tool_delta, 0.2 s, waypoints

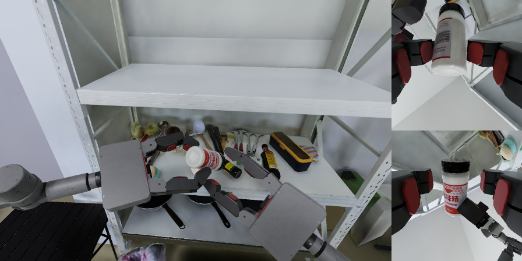R 83 408 466, -71 -20 68, -52 80 -30, 106. L 22 359 467, 94 -2 34, -30 -53 79, 39. Base. Camera 623, 1 50 87, 100 -1 0

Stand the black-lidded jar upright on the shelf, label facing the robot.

R500500510500500500500 L501499501500500500490 B500500500
